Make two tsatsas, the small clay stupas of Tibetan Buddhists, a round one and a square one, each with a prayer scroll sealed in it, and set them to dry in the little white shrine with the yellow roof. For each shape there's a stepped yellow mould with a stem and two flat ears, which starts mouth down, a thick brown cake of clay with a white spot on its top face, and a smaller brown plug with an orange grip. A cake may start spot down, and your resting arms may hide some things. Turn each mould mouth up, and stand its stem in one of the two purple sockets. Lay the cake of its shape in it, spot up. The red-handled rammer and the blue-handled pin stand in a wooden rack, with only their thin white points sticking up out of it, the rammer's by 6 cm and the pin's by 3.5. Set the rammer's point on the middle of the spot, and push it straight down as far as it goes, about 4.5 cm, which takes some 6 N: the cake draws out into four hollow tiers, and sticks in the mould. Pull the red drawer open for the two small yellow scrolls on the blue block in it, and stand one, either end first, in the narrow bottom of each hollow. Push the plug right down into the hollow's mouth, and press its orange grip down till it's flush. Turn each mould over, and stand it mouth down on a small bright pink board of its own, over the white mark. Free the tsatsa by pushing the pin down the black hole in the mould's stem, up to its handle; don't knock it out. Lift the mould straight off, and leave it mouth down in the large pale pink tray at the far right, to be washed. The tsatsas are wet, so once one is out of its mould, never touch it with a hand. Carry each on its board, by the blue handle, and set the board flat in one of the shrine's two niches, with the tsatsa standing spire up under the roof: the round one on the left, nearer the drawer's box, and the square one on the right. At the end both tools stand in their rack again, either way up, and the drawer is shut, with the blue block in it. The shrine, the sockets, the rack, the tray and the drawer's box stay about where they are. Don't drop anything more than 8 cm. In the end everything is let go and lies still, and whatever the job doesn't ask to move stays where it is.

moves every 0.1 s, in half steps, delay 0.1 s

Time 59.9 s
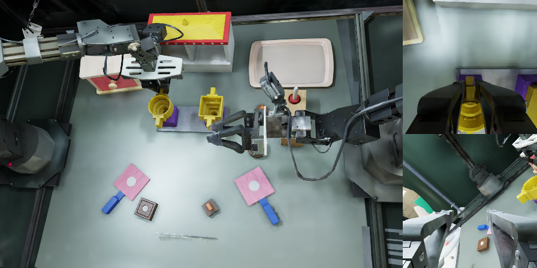C567 R474662311400499506496429430041 L439695354502600502401501510012

L501504496
L500504497
L501504496
L501504496
L501502499
hold
L500500500500502500521
L500502500500502500521
L500500497500500500517
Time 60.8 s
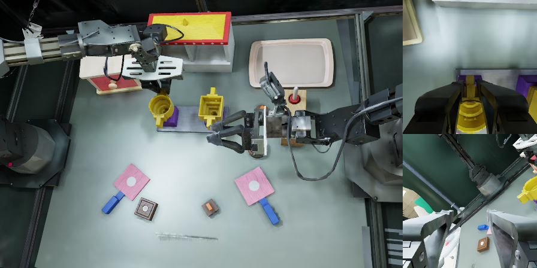C567 R474662311400500506496429430041 L439696354501600502401501510029

hold
hold
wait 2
R507498502514500492500 L504486501500500497500
R511496503529500484500 L510474504500500494500
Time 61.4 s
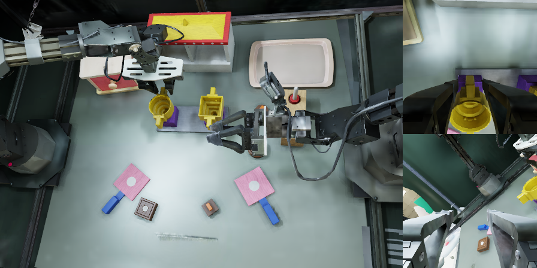C567 R474662311400501506495430429041 L439696354501600502401501510032

R518498505546498473508 L510466504
R523502506554494467508 L513456504502500493500
R522504509557492464508 L510446502
R521504510557490461500 L507440502501500496500
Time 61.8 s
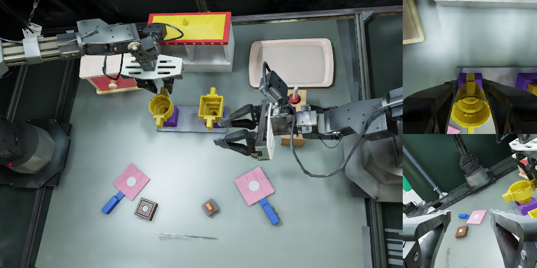C567 R479665312402519506486458410049 L439693354501600502401501510032

R520508509554488461505 L503446503
R518506507549486464500 L503452503500500497500
R520510509549482458505 L490432504506504497500
R521516510553478451500 L477408508510508496500
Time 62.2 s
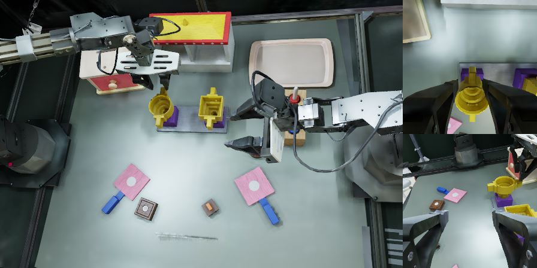C567 R484669313409542507489493401055 L438687354499600502401499511032

R521518510552476450500 L442388515520516492500
R520516509546474450500 L412386515524524491500
R517516506540472450505 L381404518530526491500
R516522502536470448505 L365424519533528491500
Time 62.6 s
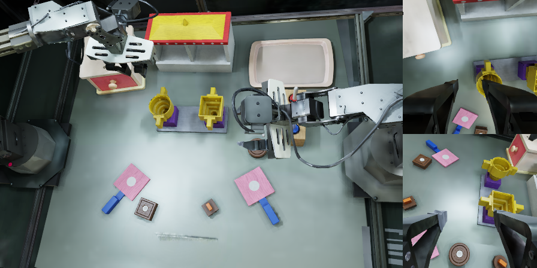C567 R489673316426566512507525404059 L424669356504599514403501524032

R514524500532468447505 L358446520534530489500
R516526499529466444500 L354460524536530488500
R513528499525466442500 L372476523531528489500
R513530499522466442500 L395488521527524488500
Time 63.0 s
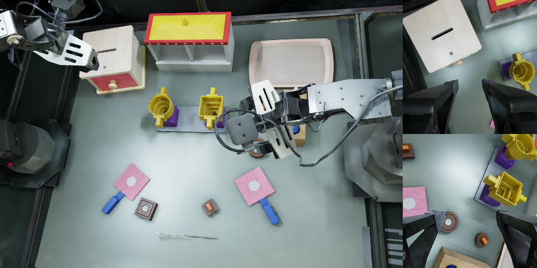C567 R493680318451586514537535414063 L399660358517593532410501544032

R510530499518466441500 L442498515516514493500
R510532499517466439500 L477502511509504497500
R510536499514466439500 L496506507
R509540497512466438500 L500504506
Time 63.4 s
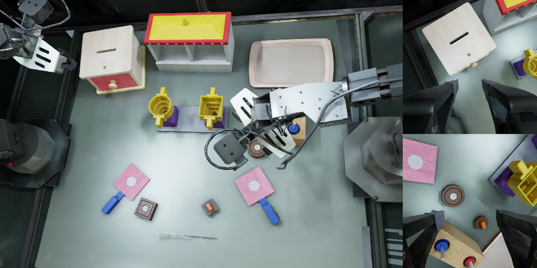C567 R497687319484597517565523428063 L391659360522590537413501549032

R506548497507470441500 L501504504
R501552496505474445500 L504504504
R499556496502484468500 L503504503
R494560494502492487500 L503504503
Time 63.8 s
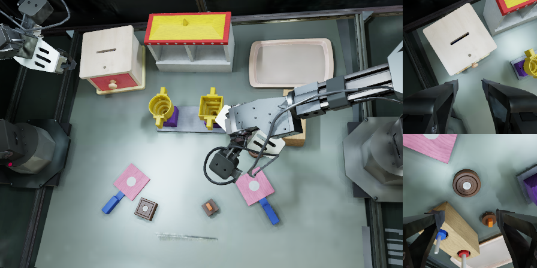C567 R499698319514597520579501439063 L391659360522590538413501549032

R492536494
R497518494
R500504494
R503502494
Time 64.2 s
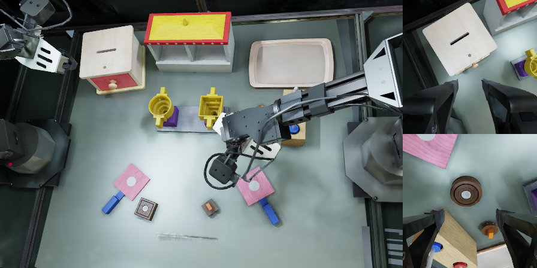C567 R498702319513597520580501440063 L392660360522590538413500549032

R502500493
R503500492
R503500494
R503500497
hold
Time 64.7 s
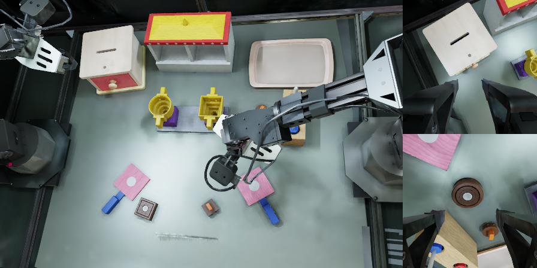C567 R498702318513597521581501441063 L392660360522590538413500549032

hold
R501506499
R500512497
R499526499
R497532500
R499526501
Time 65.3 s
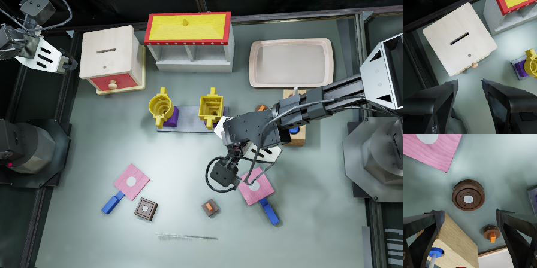C567 R498706318514597521581501441063 L392660360522590538413500549032

R500522500
R500520500
R500520500
R500520500
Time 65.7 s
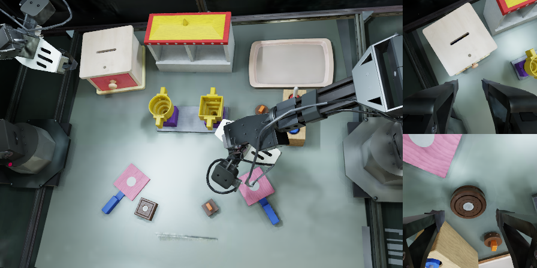C567 R498709318514597521581501441063 L392660360522590538413500549032

R499516499
R500516500
R500514500
R500510500
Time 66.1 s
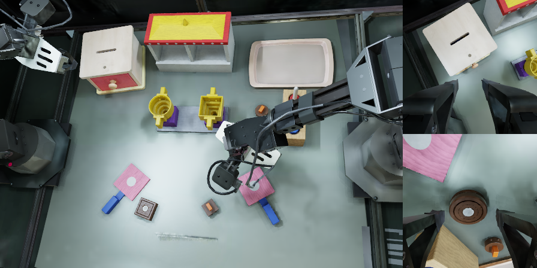C567 R498712318514597521581501441063 L392660360522590538413500549032

R500506500
hold
hold
R500502500500500500475
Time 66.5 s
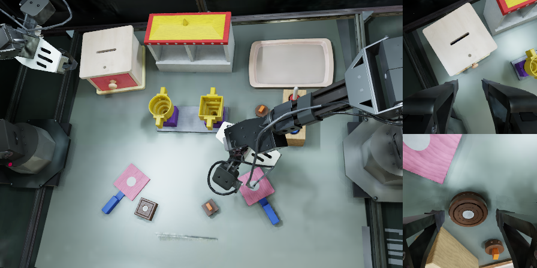C567 R498712318514597521581501441063 L392660360522590538413500549032

R500502500500500500475
R500502500500500500486
R500502500500500500489
R500502500500500500489
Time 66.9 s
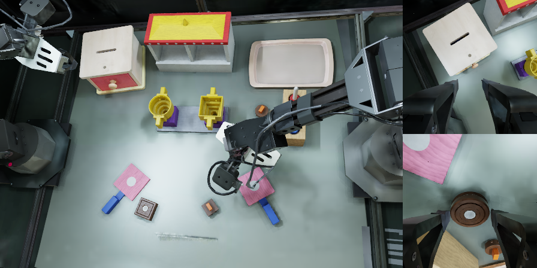C567 R498712318514597521581501441050 L392660360522590538413500549032

R500502500500500500489
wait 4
R494492500500500503490
R487482501500500506490
R486472500
R487462501
R493450501500500503490
R500442500499500501490
R489426503499494501490
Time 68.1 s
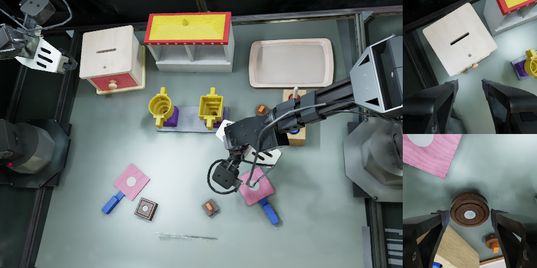C567 R499708318515597521580500440050 L392660360522590538413500549032

R474410508500488503490
R452386516499480504490
R437368524499474504490
R417368535500466506490
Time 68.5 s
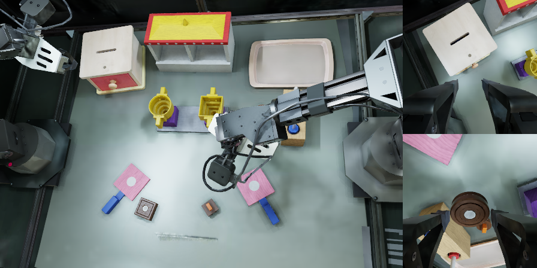C567 R493693320514596522587498451050 L392660360522590538413500549032

R404374548500462506490
R390396553500456506490
R382410559501452504490
R374430563501448504490
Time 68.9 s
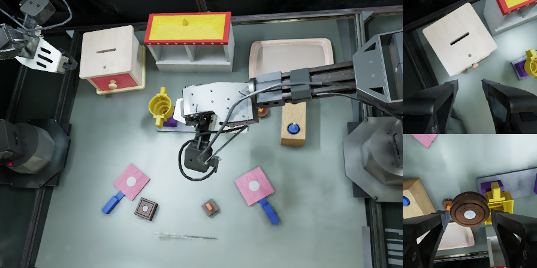C567 R475676327507597524598499478050 L392660360522590538413500549032

R370444564501446504490
R369464566501444504490
R367478567500442506490
R380504563501442507490
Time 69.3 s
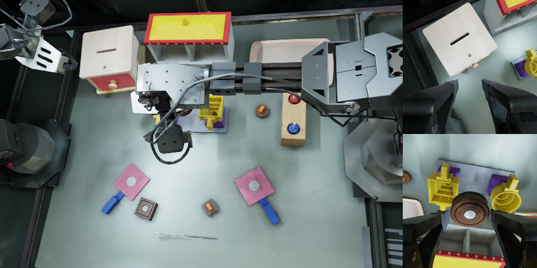C567 R452672336498597525599498517050 L392660360522590538413500549032

R390528559501444507490
R431538538501464507490
R470542524500486506490
R490514513501498507490
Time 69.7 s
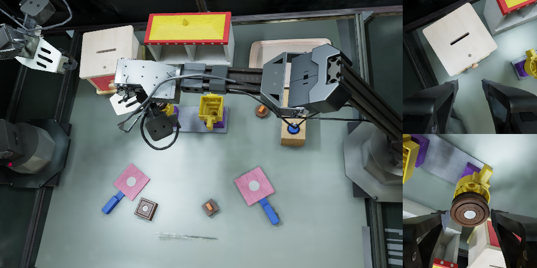C567 R438682342491597524592499540050 L392660360522590538413500549032

R498496510
R501484510
R501480510
R503480509
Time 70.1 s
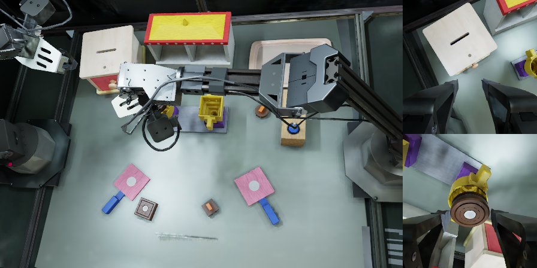C567 R438685342491597523591499541050 L392660360522590538413500549032

R503478509
R501480507
R501480507
R500482506
R499480504
R499484501
R499492499
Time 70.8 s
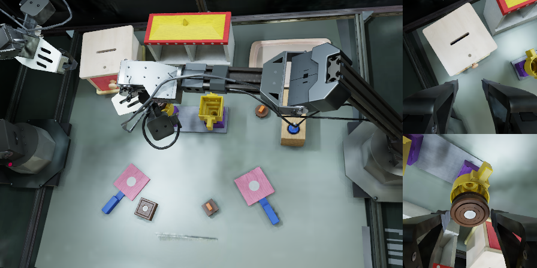C567 R438683343490597524592500540050 L392660360522590538413500549032

hold
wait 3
R500510500
R500518500
R501522501
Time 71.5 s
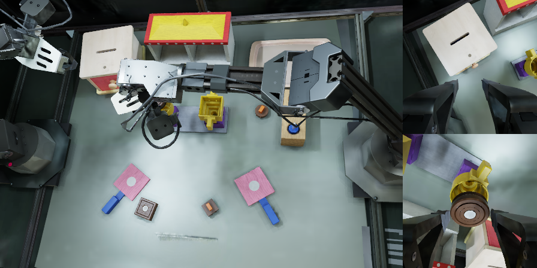C567 R438683343489596524592501540050 L392660360522590538413500549032

R504524499
R506524500
R506524500
R506522500
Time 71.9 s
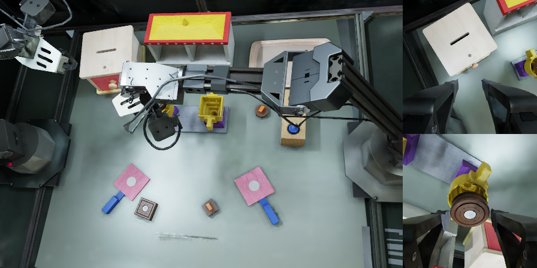C567 R438685343488596524591501541050 L392660360522590538413500549032

R503522500
R504522501
R506524500
R506524500
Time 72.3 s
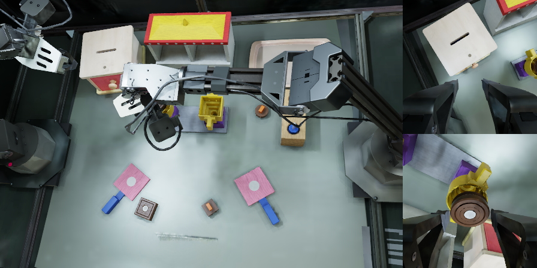C567 R437686343488596524591501541050 L392660360522590538413500549032

R506520500
R506522500
R506518500
R507518502
R506520500
R506520500
R506518500
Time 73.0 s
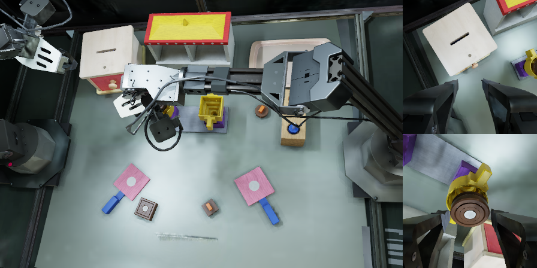C567 R437687343488596524591501541050 L392660360522590538413500549032

R504516501
R503512500
R500508500
R500506500
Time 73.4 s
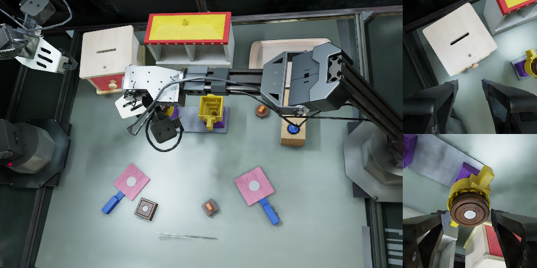C567 R438688343489597524591500540050 L392660360522590538413500549032

hold
hold
hold
R500500500501500501514
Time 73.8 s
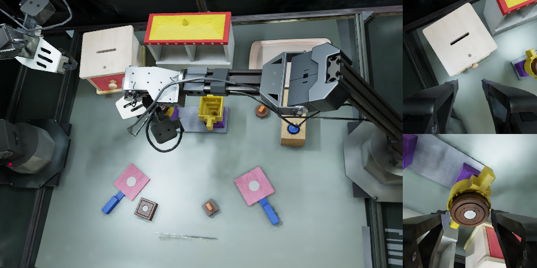C567 R438689343489597524592500540050 L392660360522590538413500549032

R500498500501500501511
R501498501501500501507
R501496499
R500496497
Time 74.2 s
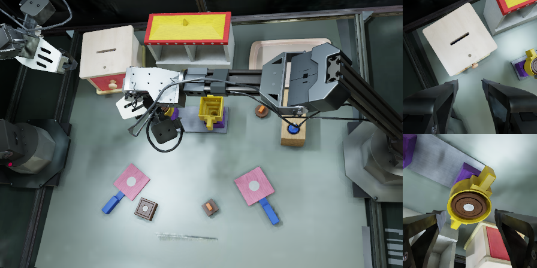C567 R438690343489596524592500540060 L392660360522590538413500549032

R500494497
R496482501
R493470501501500504500
R492462500
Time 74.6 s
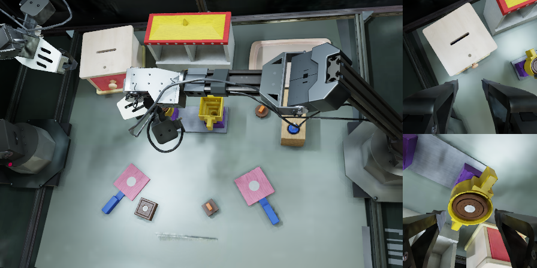C567 R438689344490596524592499540060 L392660360522590538413500549032

R492458500500498506500
R496450499500498503500
R500446500
R497454497 L503464492499506501500
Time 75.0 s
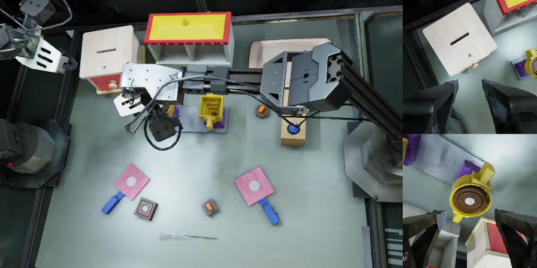C567 R439684344490596525592499539060 L392660360522590538413500549032

R496468499 L509430480496512501500
R494478497 L521394455493526504508
R494482500 L531376431491536506508
R494482500 L544392399489550508510
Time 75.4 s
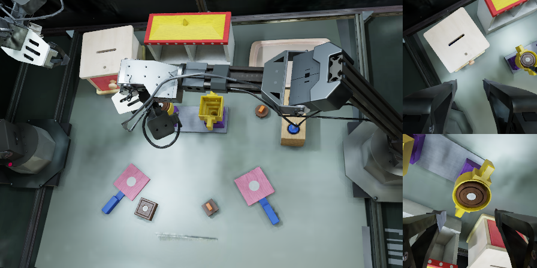C567 R439683344491596525592499539060 L394644355523592532419500559039

R493482498 L552412378488560511506
R494488497 L558452361487566515509
R497490500 L561482353487568515507
R499496499 L559516351488568517509
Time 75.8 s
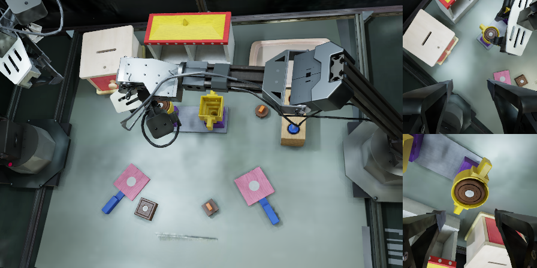C567 R438681344489596525592501540060 L404635332524596515447500585051

L556538357491568517506
L552562364494564517507
L550574371495560515505
L546590381497556514506
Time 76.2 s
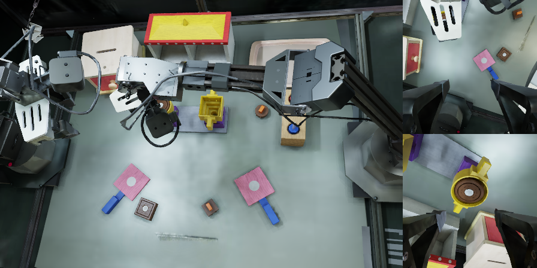C567 R438680344488596525592501540060 L414644308516599504484499599060

L542604388498554516500
L533620402501550516500
L527630410501548516500
L521636424501542513500
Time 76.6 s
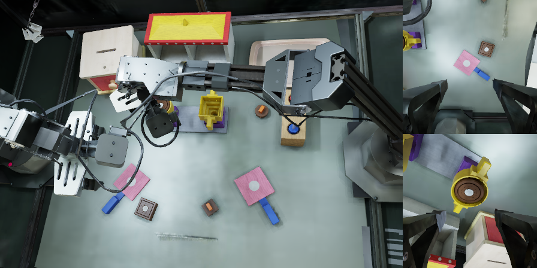C567 R438680344488596525592501540060 L422664291508600500516499599063

L517642437500536511500
L509644452501530510500
L505644462501526507500
L498618477501516504500
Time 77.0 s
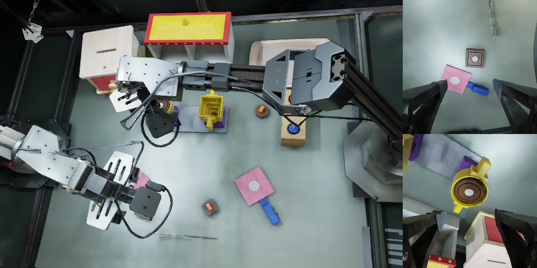C567 R438680344488596525592501540060 L426690282501600501535499594063

L493594490499508501500
L492552497
L492520497
L490502498
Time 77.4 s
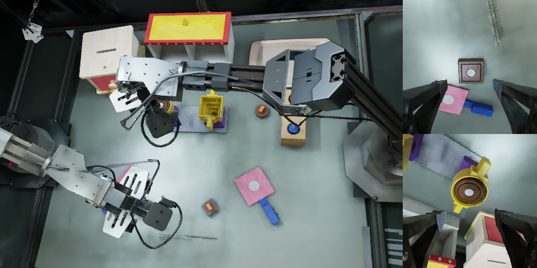C567 R438680344488596525592501540060 L426702280501600500538499592063

L492498500
L492496500
L494494497
L497492497
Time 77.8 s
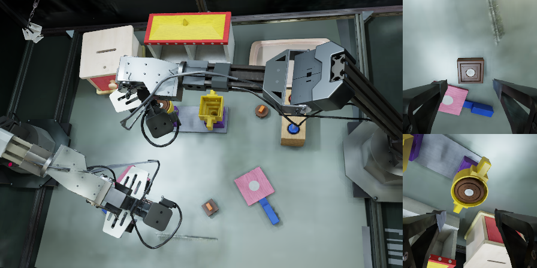C567 R438680344488596525592501540060 L425703280500600500538500592063

L499494499
L500494500
hold
hold
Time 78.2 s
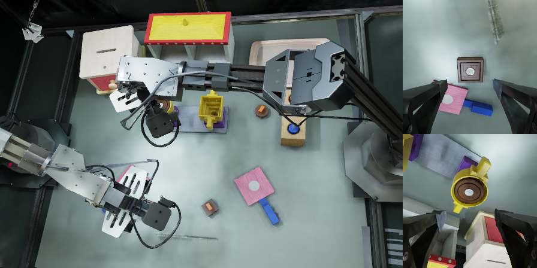C567 R438680344488596525592501540060 L425702280501600500538500592063

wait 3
L500508500
L501514499
L500528500
L500536500
L499536501
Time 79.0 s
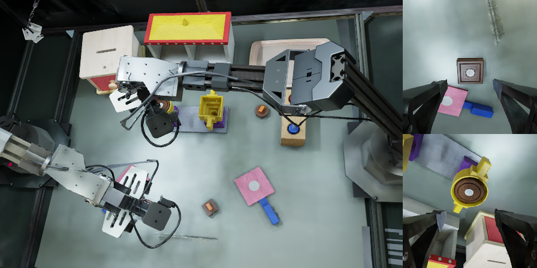C567 R438680344488596525592501540060 L425704280502600499538500592063

L499534499
L500532500
L499530501
L499528501
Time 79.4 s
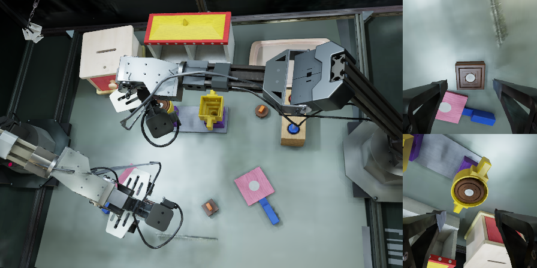C567 R438680344488596525592501540060 L425708280502600499538500592063

L499526501
L499526501
L497526500
L497522500
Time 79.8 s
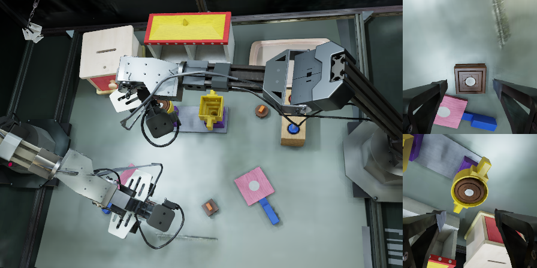C567 R438680344488596525592501540060 L425711280502600499538500592063

L499514501
L497512500
L499512501
L496512501
L499512501
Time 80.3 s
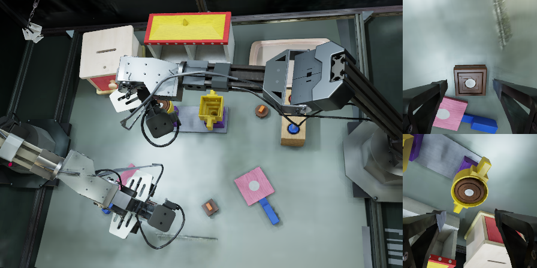C567 R438680344488596525592501540060 L425712280501600499538500592063

L497508500
L499504501
hold
L500502500501500501471
